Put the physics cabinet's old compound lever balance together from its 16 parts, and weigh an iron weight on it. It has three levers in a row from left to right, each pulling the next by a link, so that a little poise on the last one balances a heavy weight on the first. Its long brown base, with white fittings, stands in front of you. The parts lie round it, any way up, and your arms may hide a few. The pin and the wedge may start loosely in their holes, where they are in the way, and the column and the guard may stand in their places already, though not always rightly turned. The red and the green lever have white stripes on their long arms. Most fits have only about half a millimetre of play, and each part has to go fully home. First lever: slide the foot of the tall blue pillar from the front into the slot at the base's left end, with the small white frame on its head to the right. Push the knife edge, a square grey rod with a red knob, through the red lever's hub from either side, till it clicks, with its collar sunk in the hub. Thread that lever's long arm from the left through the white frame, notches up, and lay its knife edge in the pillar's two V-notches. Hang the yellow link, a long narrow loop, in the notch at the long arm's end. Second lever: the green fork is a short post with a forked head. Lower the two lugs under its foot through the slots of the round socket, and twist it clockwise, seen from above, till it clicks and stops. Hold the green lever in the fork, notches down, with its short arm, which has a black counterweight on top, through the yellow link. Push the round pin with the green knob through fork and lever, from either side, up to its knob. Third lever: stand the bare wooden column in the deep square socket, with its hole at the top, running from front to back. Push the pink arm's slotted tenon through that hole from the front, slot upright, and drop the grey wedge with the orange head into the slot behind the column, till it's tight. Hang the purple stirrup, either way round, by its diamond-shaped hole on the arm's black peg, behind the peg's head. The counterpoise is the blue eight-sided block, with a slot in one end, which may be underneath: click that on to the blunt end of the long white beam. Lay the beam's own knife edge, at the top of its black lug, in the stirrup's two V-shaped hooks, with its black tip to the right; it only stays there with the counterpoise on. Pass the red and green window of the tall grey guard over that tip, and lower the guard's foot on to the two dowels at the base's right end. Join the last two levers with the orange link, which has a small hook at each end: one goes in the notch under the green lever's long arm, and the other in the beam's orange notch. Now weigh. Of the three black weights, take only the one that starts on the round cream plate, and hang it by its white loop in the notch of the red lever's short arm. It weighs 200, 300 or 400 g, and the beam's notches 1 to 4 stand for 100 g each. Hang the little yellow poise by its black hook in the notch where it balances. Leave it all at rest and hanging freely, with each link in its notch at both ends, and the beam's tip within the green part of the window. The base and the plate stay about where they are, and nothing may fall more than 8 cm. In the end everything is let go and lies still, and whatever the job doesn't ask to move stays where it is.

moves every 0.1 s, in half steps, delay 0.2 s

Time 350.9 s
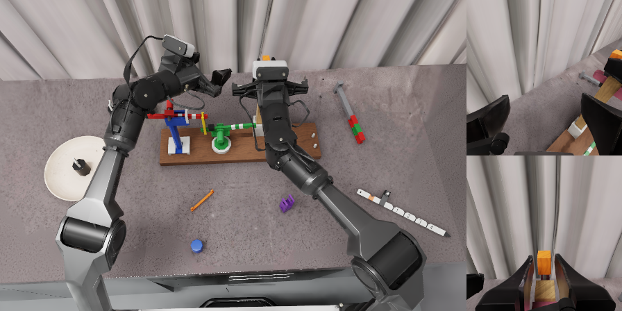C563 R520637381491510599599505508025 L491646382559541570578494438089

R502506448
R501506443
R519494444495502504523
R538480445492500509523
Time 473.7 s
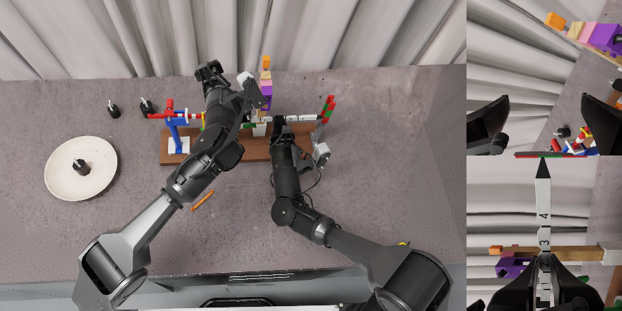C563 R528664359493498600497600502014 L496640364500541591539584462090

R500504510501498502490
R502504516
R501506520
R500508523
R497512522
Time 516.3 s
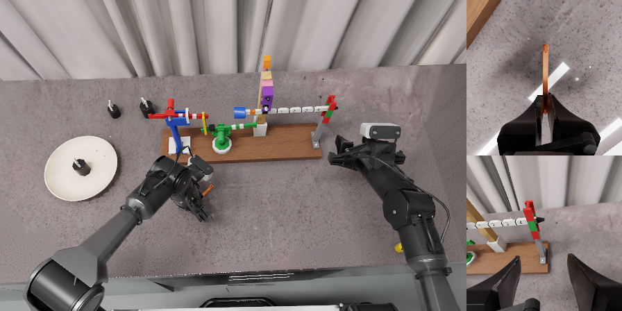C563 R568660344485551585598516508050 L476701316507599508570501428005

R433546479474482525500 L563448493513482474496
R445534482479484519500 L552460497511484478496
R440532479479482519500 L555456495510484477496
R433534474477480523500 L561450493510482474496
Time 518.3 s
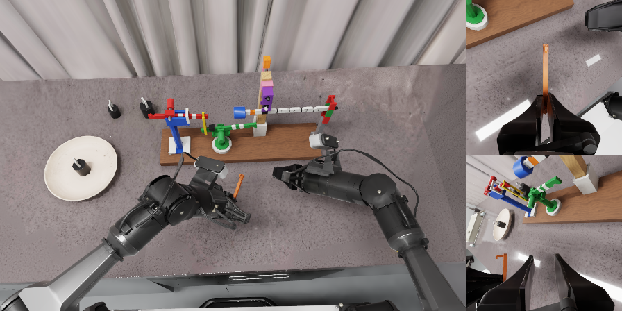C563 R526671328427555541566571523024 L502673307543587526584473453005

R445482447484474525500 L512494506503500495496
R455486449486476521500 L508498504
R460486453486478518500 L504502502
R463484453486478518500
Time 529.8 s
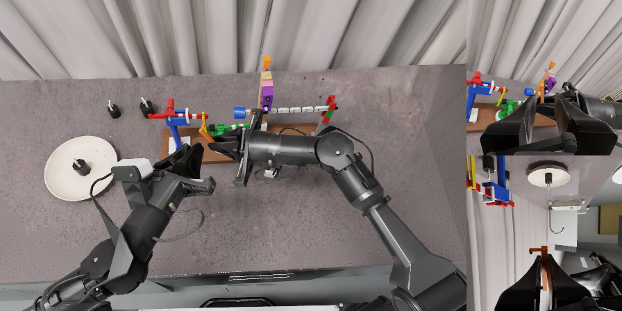C563 R488639326406525526473499404005 L486625318540518590583451473023

R503494508
R502496503
hold
hold
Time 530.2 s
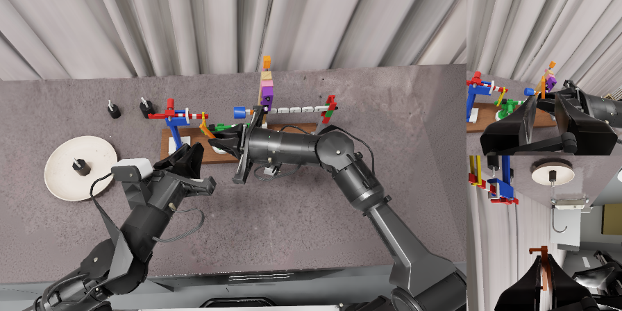C563 R488638328407524528471500404005 L486625318540518590583451473023

hold
hold
hold
hold
hold
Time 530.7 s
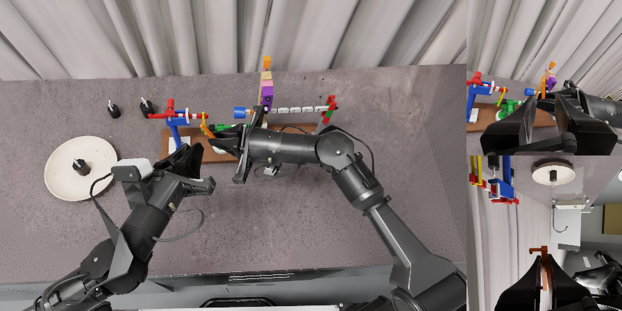C563 R488638328407523529471500404005 L486625318540518590583451473023

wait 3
L507504515
L512506528
L519506534
L517504522
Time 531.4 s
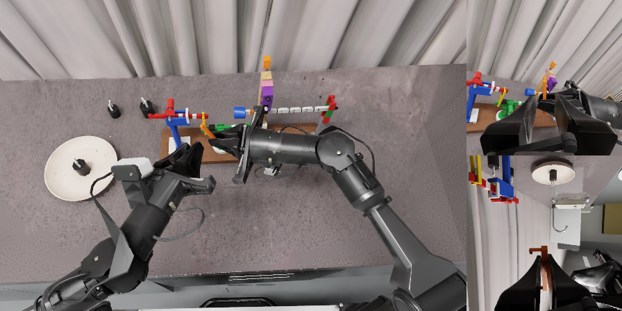C563 R488638328407523529471500404005 L486626319539518590583451474023

L515502516
L511500514
L511498514
L511498514
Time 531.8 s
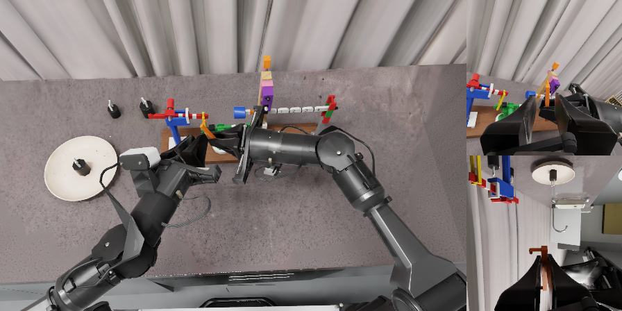C563 R488638328407523529471500404005 L488627324538519590584452474023

L511498514499502496500
L510498513
L510498510
L508496504
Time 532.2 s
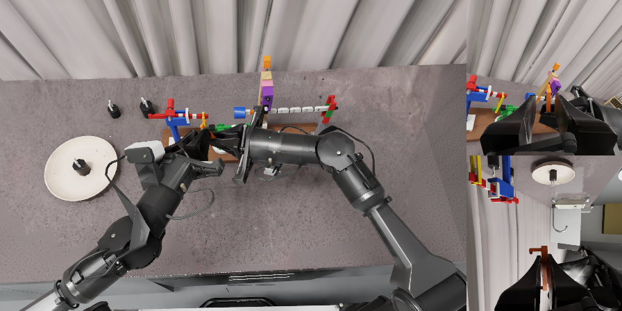C563 R488638328407523529471500404005 L489628327538519590584452475023

L504494499
L502492496
L502490496
L502490496
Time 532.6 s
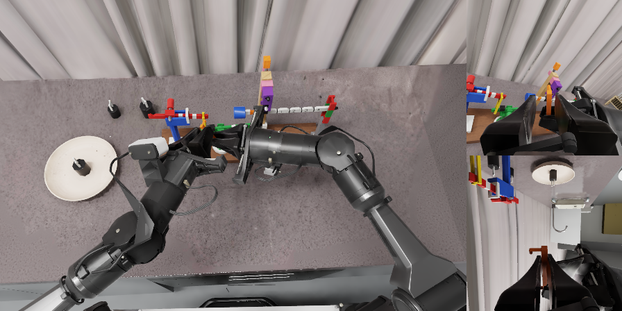C563 R488638328407523529471500404005 L490629329538520590584452475023

L502490496
L502494496
L500496497
L500496497
L499496498
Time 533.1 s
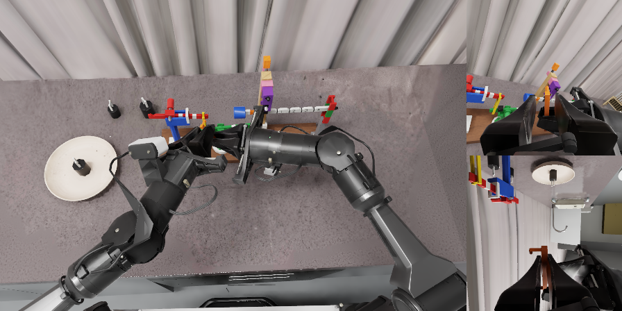C563 R488638328407523529471500404005 L490628328539519590583451474023

L499498498
L499496498
L499496498
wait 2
L499498498500500500476
L499498498500500500476
L499500498498500501490
hold
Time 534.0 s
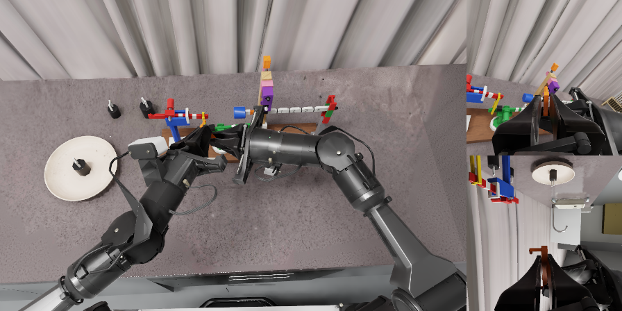C563 R488638328407523529471500404005 L490628328539519590583450474008

hold
hold
hold
hold
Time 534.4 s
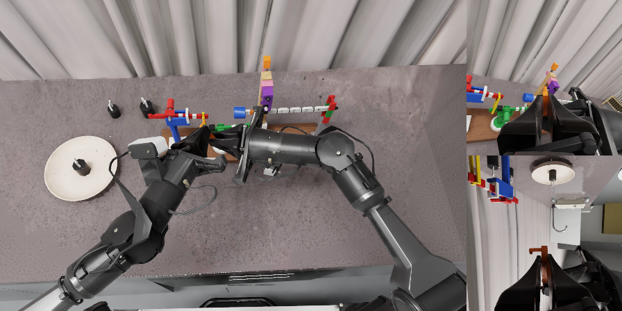C563 R488638327407523528471500404006 L490628328539519590583451474005

hold
hold
R500500500500500500514
R500500500500500500514
R500500500500500500511
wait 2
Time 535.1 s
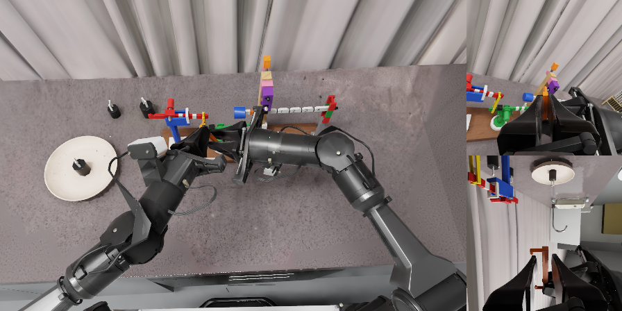C563 R488638327407523528471500404018 L490628328539520590583450475005

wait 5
R518496496
R531492494
R538492490
R527496492
R521498491
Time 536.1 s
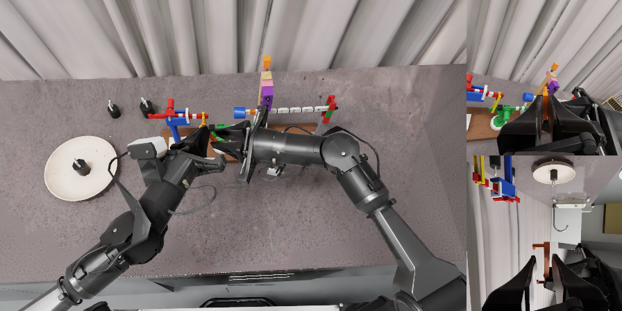C563 R491637327407523529470500405019 L490628328539520590583450475005

R519500492
R519500492
R519502492
R518502494
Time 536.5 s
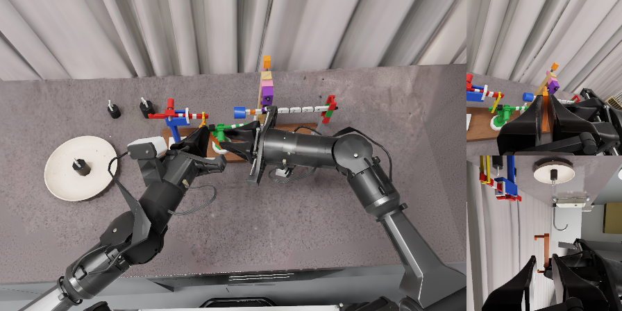C563 R495635326407522530470500405019 L490628328539520590583450475005

R518502494
R516502495
R510504497
R504506499
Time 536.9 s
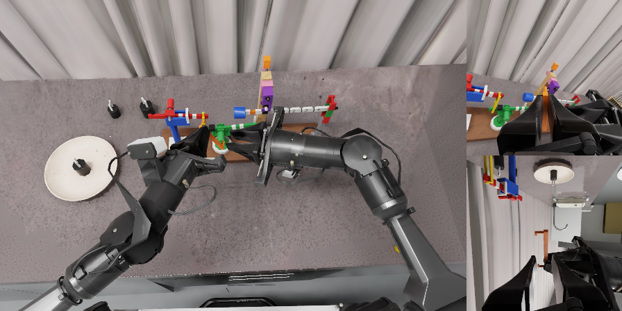C563 R498634325407522530470501405019 L490628328539520590583450475005

R501508502
R501508502
R501508502
R498506501
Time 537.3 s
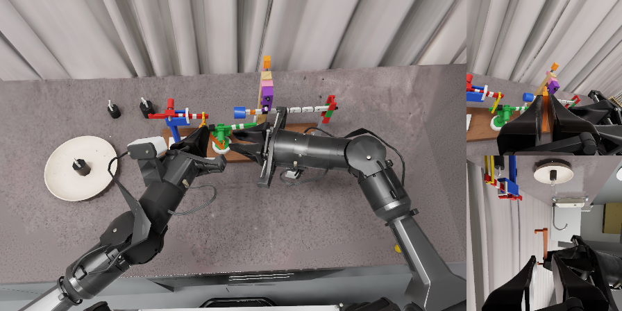C563 R499634324407522529470501405019 L490628328539520590583450475005

R498506501
R500504503
R500504503
hold
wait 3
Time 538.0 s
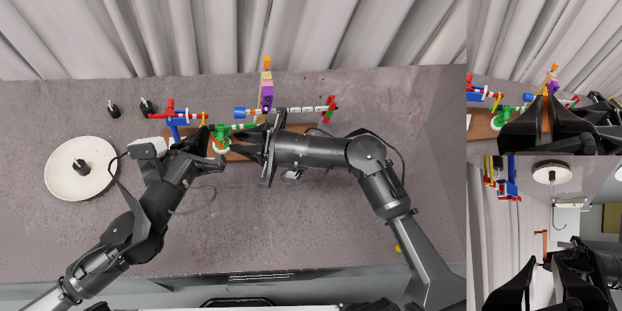C563 R499634324407523529471500404019 L490628328539520590583450475005

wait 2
R504504505509500495540
R509508508517500492540
R517514515527502486540
R522520521535502480538
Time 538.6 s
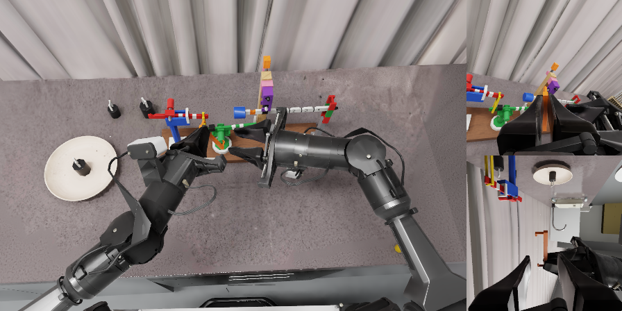C563 R499635325407523529471502404042 L490628328539520590583450475005

R527524524543502476525
R532524528546504474510
R535522528546504474500
R537520527547504473500
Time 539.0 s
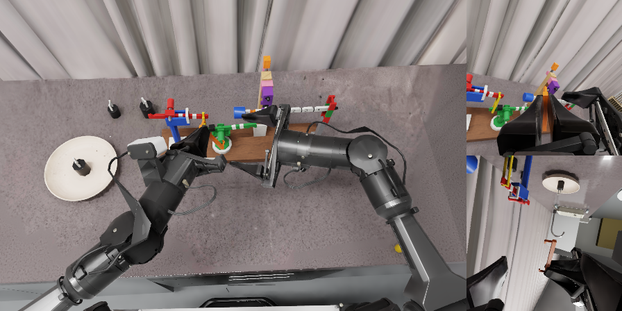C563 R502638327409526531474520406089 L490628328539520590583450475005

R537518524547502473500
R536516523549502471500
R537516521548502470500
R537516521548502470500
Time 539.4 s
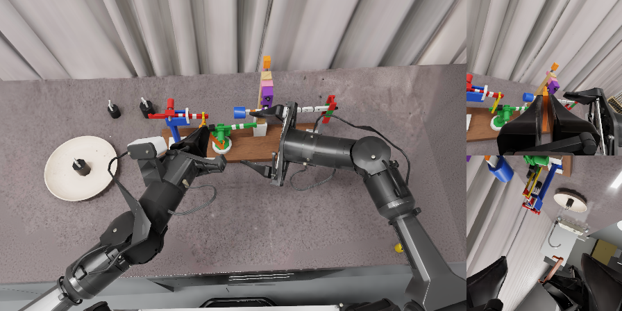C563 R507643332412530537479544413090 L490628328539520590583450475005

R540518522548500467500
R540518522547500466500
R540516522547500466500
R542516520545500464500
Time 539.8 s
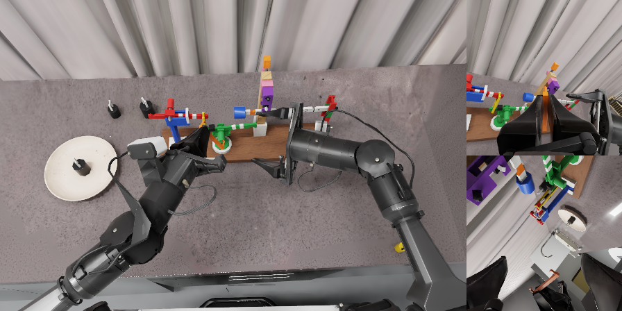C563 R512647335416533542488565425090 L490628328539520590583450475005

R542516520545498464500
R543516519544498462500
R543516519544496462500
R543516519543496461500
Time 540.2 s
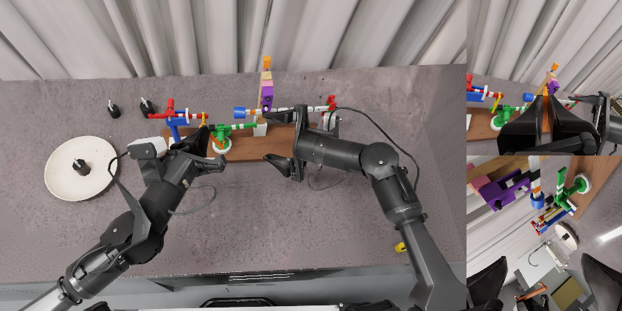C563 R518651338420537547503580441090 L490628328539520590583450475005

R543516519542496459500
R544516516542496459500
R545516515542496459500
R546516517540496458500
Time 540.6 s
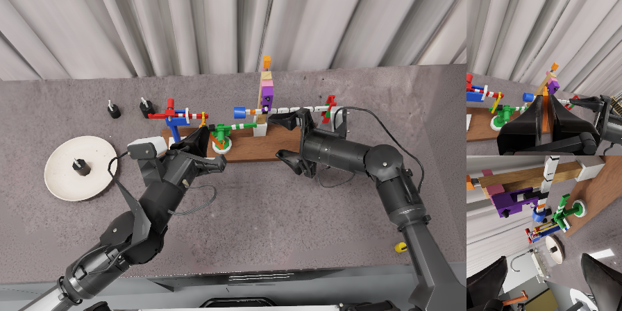C563 R524654340424541551520588458090 L490628328539520590583450475005

R546516517540496458500 L511506514499496506496
R546516517539496456500 L521510529496492511496
R547514514538494457500 L536522545493486521496
R547514514536494456500 L546534555490482529496
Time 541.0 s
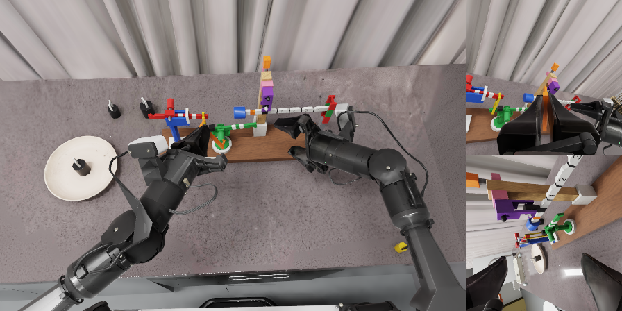C563 R529658342430545555539589476090 L491628329538520590584451475005

R537508511530496466500 L537530540491486525496
R537508511527498466500 L534536537493486526496
R538508513527496466500 L537538537491484527496
R536506513525498467500 L532530531493486523496
